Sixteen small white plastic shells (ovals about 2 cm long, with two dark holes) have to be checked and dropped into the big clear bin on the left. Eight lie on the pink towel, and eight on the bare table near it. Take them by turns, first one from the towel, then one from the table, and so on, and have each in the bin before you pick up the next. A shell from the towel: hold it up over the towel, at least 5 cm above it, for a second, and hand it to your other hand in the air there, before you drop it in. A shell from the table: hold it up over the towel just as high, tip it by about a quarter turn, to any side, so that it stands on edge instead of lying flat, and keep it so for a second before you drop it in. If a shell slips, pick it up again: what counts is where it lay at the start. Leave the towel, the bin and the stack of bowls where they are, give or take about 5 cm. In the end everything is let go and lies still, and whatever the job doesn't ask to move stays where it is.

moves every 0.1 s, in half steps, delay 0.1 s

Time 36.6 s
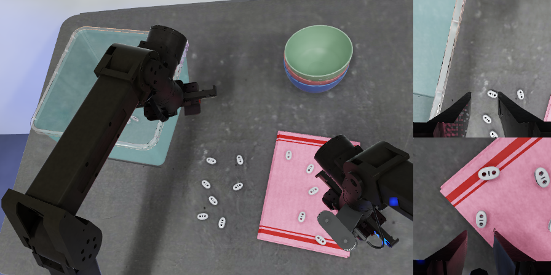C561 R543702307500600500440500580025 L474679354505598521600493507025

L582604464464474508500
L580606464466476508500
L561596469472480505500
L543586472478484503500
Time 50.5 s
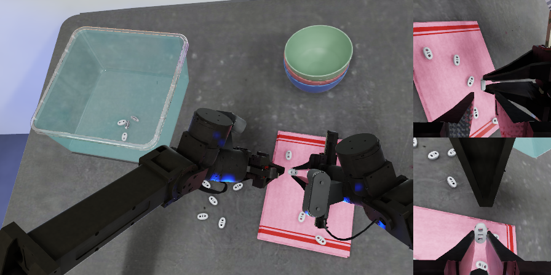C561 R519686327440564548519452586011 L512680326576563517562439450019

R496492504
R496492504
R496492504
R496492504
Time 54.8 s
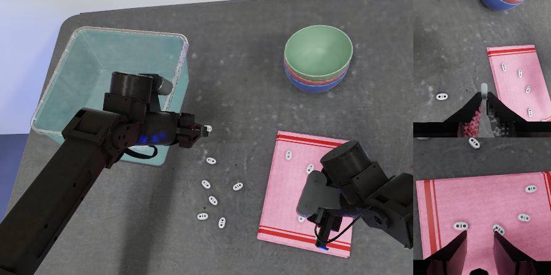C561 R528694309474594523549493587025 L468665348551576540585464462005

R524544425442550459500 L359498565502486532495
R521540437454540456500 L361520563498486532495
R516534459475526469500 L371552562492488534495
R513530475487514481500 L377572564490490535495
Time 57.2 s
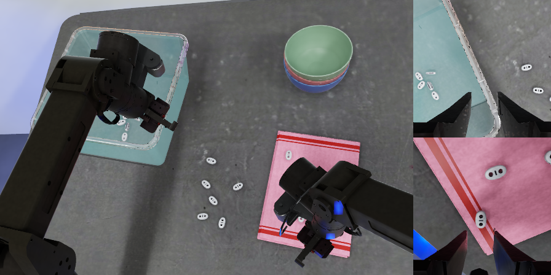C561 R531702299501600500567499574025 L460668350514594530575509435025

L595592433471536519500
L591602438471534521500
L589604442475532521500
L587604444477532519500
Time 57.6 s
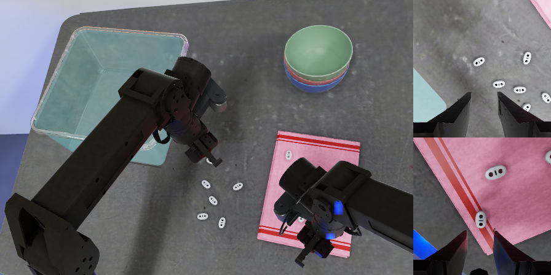C561 R531702299501600500567499574025 L478686338506599510556505418025

L570594457481526515500
L550586466484520511500
L525562481492510506500
L512544489496504504500
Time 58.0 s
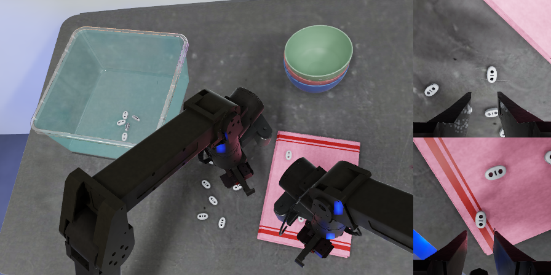C561 R531702299501600500567499574025 L489702331500600500544500410025

L502520496
L500510496
L500506494
L500504494
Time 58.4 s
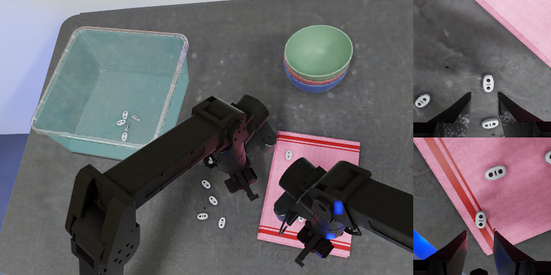C561 R531702299501600500567499574025 L490704331500600501543501410025

L498504494
L498504494
L498504494
L498504494
L498504494
L498504494
L498504496
L498502498
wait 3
L502514496
L502526496
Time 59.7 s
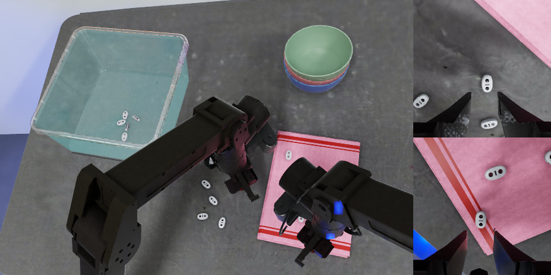C561 R531702299501600500567499574025 L489706330499600500544500410025

L504534496
L504536500500498498500
L504526502
L504518502
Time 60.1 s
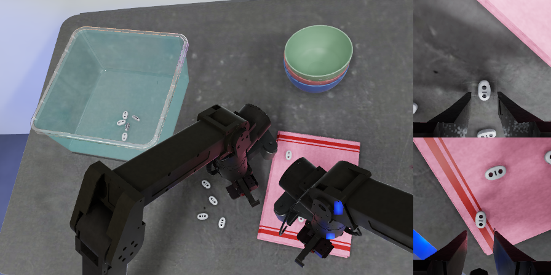C561 R531702299501600500567499574025 L490711330499600499544500410025

L504508502502500498475
L502504500500500498475
L502502500500500500487
L502500500500500500489
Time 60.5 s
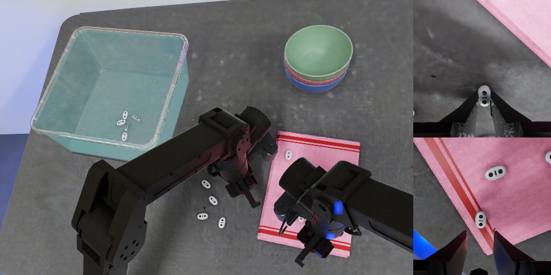C561 R531702299501600500567499574025 L490712330499600500544500410011

L506484500500498494489
L510466502499496488489
L534444506496486456490
L555430513495478428490
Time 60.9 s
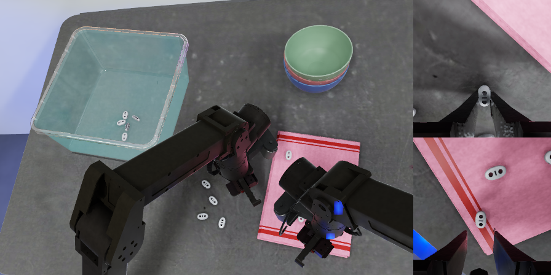C561 R531702299501600500567499574025 L492708330508600498547495412011

L571426525496474408490
L581428528497474400490
L581424528499476400490
L578418530501478400490
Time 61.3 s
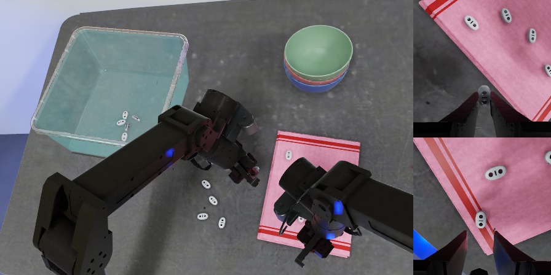C561 R531702299501600500567499574025 L503696334561579501551463422011

L570418531500484408490
L563418529500488414490
L555424525498492424490
L549428524497494430490
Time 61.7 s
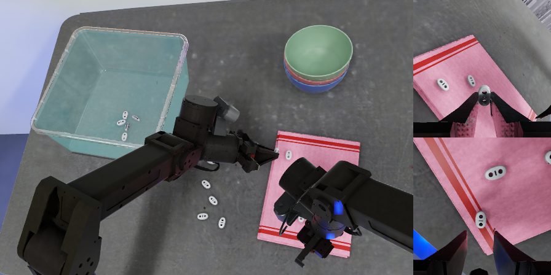C561 R531702299501600500567499574025 L515684339594534508530436429011

L537440520497498444490
L527446515500500454490
L518458507502502468490
L512470503503502478490
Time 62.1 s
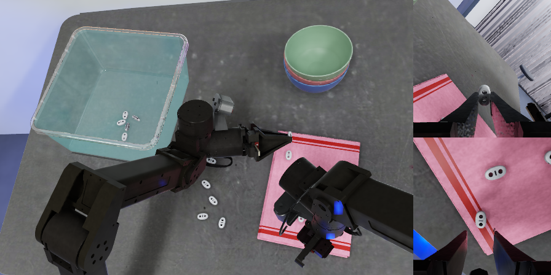C561 R531702299501600500567499574025 L520678342599511509515429431011

L506482500503502488490
L502488498504502494490
L500492498
L500494498
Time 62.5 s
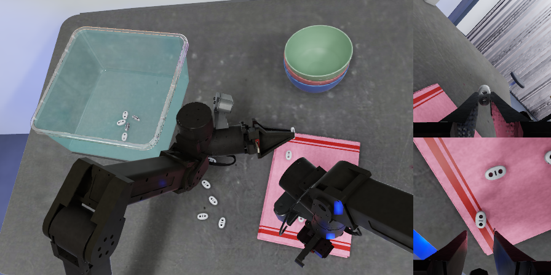C561 R531702299501600500567499574025 L520676342599507509511428432011

L500494498
L500494498
L500494498
L500494500
L500494500
L500496498
hold
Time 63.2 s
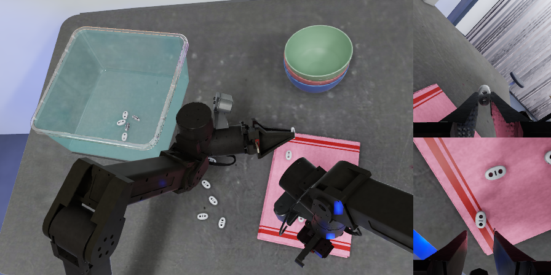C561 R531702299501600500567499574025 L520676342599507508511428431011

hold
hold
hold
hold
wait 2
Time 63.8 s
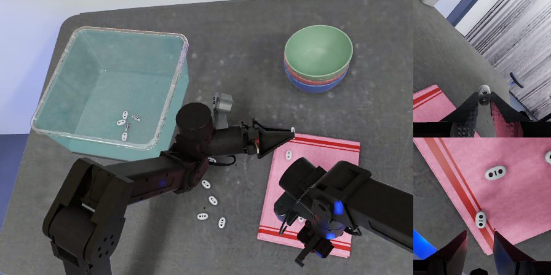C561 R531702299501600500567499574025 L520676342599506508510429431011

L490496504500496504490
L480492509500494510490
L451482524501486522490
L430476535502482532490
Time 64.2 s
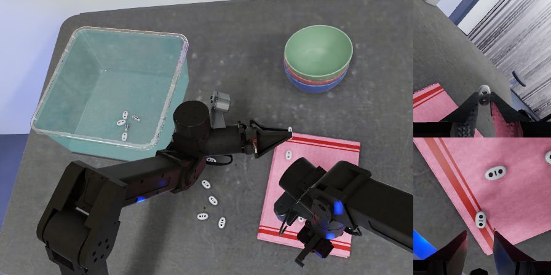C561 R531702299501600500567499574025 L515673344598514513519430431011

L406472544502476542490
L394478545500472546490
L382482546498470550490
L374484546496470552490
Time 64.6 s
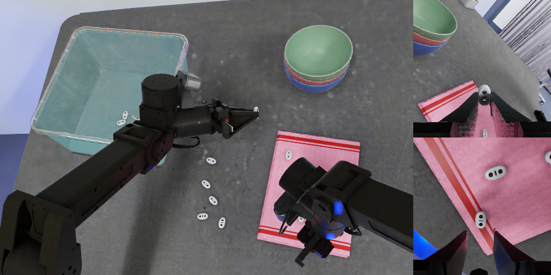C561 R531702299501600500567499574025 L498667352589536528545439434011

L364486544496472552490
L358488543494472552490
L354500541490474549490
L354510541488474545490
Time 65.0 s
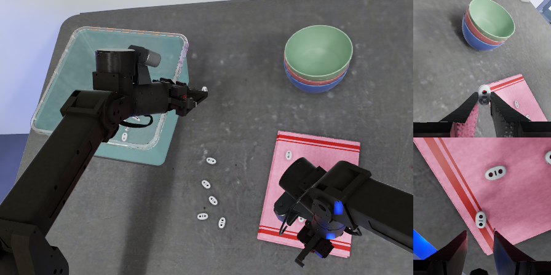C561 R531702299501600500567499574025 L472661363568560543572457446011

L356536541484474543490
L360546543484476541490
L370568542482478541490
L376582542480478541490
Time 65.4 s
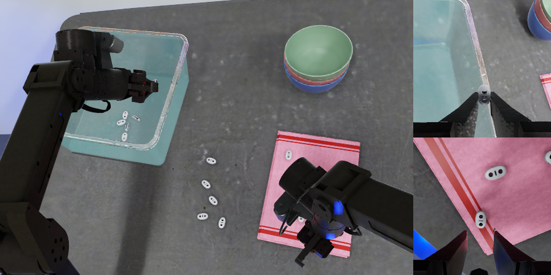C561 R531702299501600500567499574025 L446669372542578546589474462011

L392602537478480541490
L402612535480480541490
L425616530482486535490
L443610531487488529490
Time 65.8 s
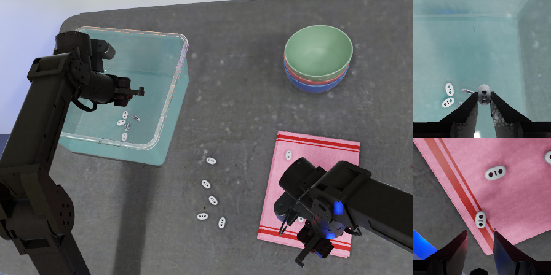C561 R531702299501600500567499574025 L427693380514592537597495475011

L467578526493494516490
L485552519498496508490
R500514500 L494522510500498502514
R500526500 L496510504500498502514
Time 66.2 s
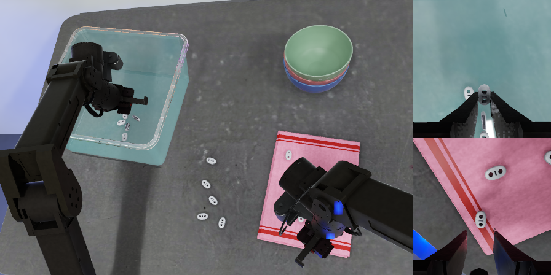C561 R531703299501600500567499574025 L425701383509593536597500477017

R500536500 L498484492498498500511
R498538502500502502500 L499464484
R498530502 L518420463500502490500
R500520502 L538384448503504482500
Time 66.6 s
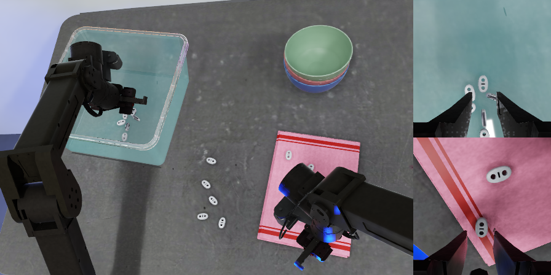C561 R531709299501600500567499574025 L426692379512592536597497476023

R500510500500502500474 L567372433505508472495
R500508500500500500474 L587382424504510468495
R500504498500500500487 L606406413502510466500
R500504500500500500489 L614420411502510464500
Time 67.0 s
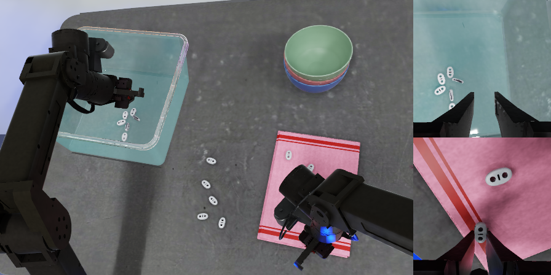C561 R531709299501600500567499574011 L443671365531586540593481468019

R498488504502498502489 L626446408500512464500
R496472508504496504489 L630468410500512466500
R486452535525478515490 L636496413494514468500
R477442557543460526490 L636510417492514468500
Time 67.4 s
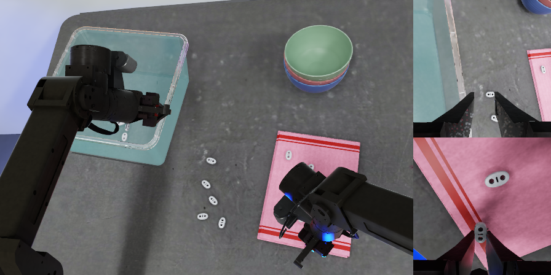C561 R530705301497600505564498576011 L464666350549579535585465460019

R468442580560448533490 L634522422491514470500
R462446588566444537490 L635524424491516470500
R460444590568442539490 L635524428493514472500
R456438586566440541490 L635524430495514470500
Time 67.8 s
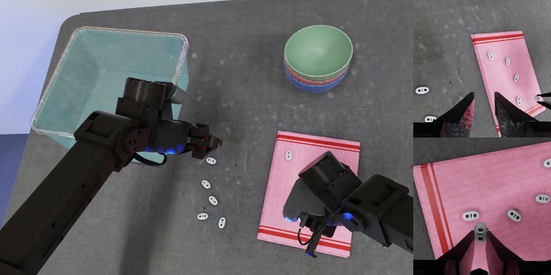C561 R524694317465585539537475589011 L493674332567571521570447453019

R457442572560446535490 L620524446497510474500
R461448558551454530490 L604524465497506480500
R472462539537468520490 L572522489499500488500
R479474525527478515490 L544518502500496494500
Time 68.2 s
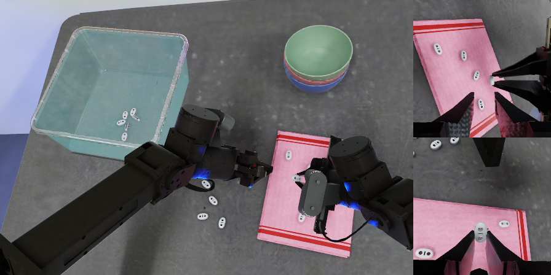C561 R520687326444567548522456587011 L510679324576564516562439450019

R486488511514488509490 L518508509
R492492504506494506490 L506502506
R494496500 L500498504
R496496500 L498498504
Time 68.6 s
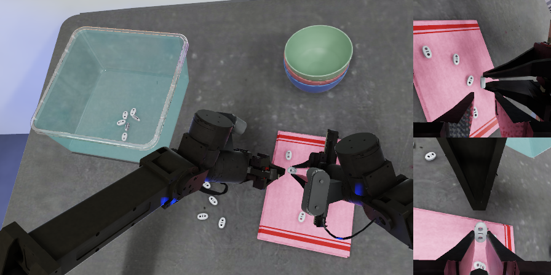C561 R518686328440563549520452586011 L513680325576563517562439451019

R496496500 L498500504
R496496500
R496496500
R496496500
R496498500 L498498504
hold
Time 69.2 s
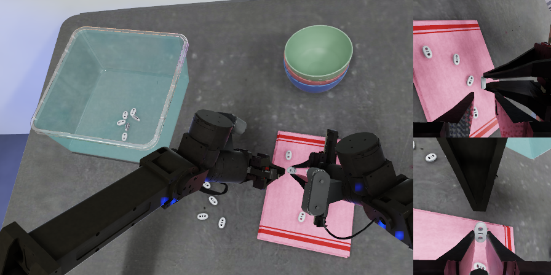C561 R518685328439562549519452585011 L513681325576563517562439451019

hold
hold
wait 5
L508508502
L514514503
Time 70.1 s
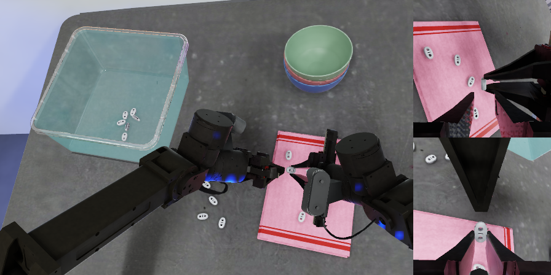C561 R518685328439562549519452585011 L513681326576563518562439452019

L520518503
L522516503
L518510503
L514506503
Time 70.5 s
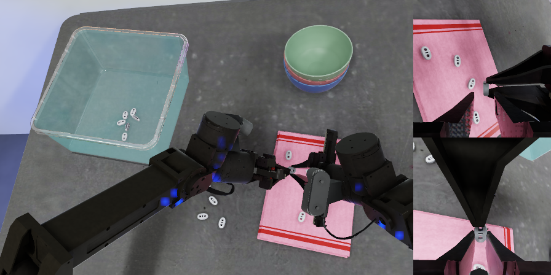C561 R518685328439562549519452585011 L516684326575563517563439452019

L510502504502502500481
L506502502502502500481
L502500500502500500493
L502500498502500500495
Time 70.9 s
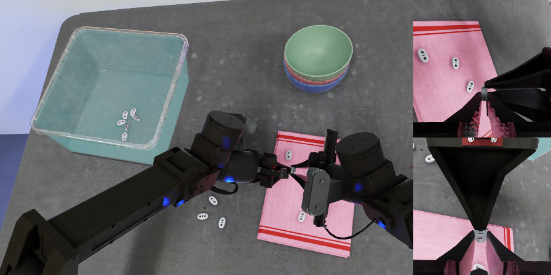C561 R518685328439562549519452585011 L517684327576563517562439451005

L502502498500500500495
L502500500500500500495
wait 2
R500498500500500500515
R500498500500500500515
R500498500500500500513
hold
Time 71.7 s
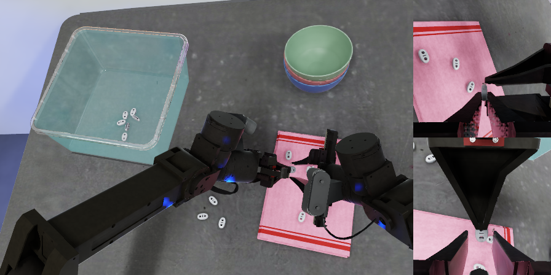C561 R518685328439562549519452585025 L517684327575563518563439452005

hold
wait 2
L482490501
L466478502502500502495
R512494493498498496500 L421462522504494510495
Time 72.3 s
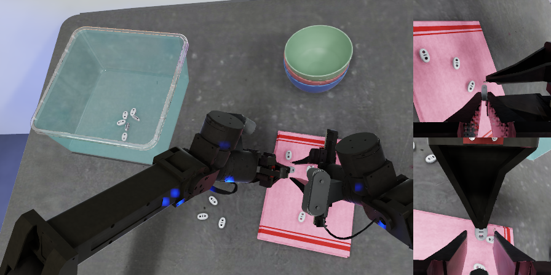C561 R518685328439562549519452585025 L514683327575563518563439452005

R521488487498498494500 L388452539505490516495
R541500484489488475500 L365452558507486522495
R555518483480478455500 L363456561507486526495
R569542479471466437500 L361460563507486528495
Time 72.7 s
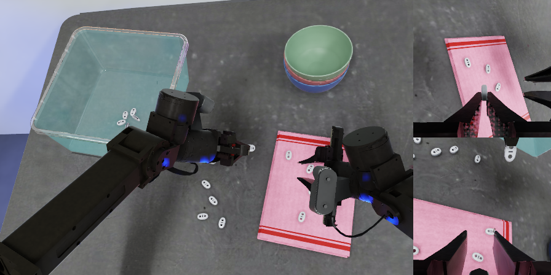C561 R525684326447575539503456590025 L488672340564571530576451457005

R579558474467458427500 L359458565509484528495
R585560474464456422500 L361466567507484528495
R587554474464454422500 L361476567505484530495
R575548474469460433500 L361500569500486532495
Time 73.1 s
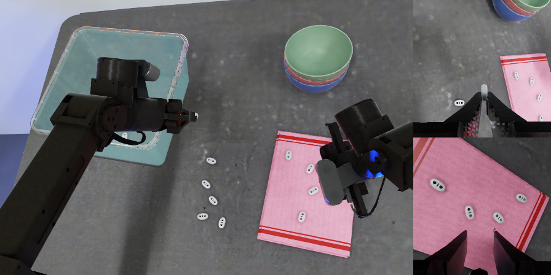C561 R536692324476596514469478592025 L465665354549577541586465463005

R565546477471466443500 L363518573496488532495
R541540482480478465500 L371552572492490534495
R525534487489488480500 L379574570488492535495
R514518491496494492500 L395598565486494533495
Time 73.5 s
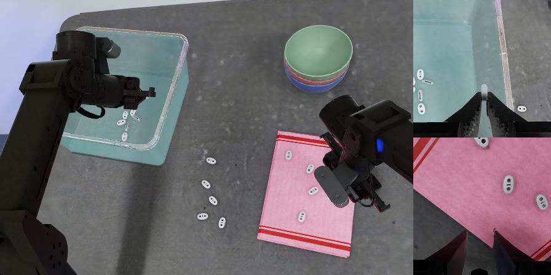C561 R544699323498600501453498588025 L441672369528586542594483472005

R508512492496498494500 L403612561487492531495
R506508494 L426618554489494527495
R506506494 L444616551493496522495
R506504494 L472586535497498512495
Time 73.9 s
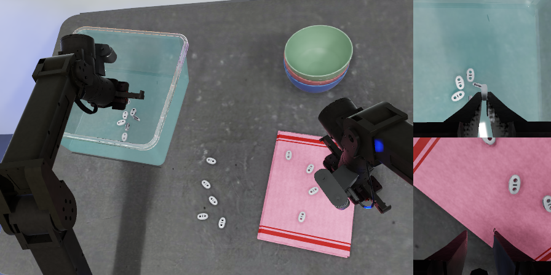C561 R544700322499600500452499588025 L426694380511593536597498477005

R506504494 L487558525
R506504496 L495524512502500502517
R506504496 L496512504500500500517
R506504494 L498486490498500500517
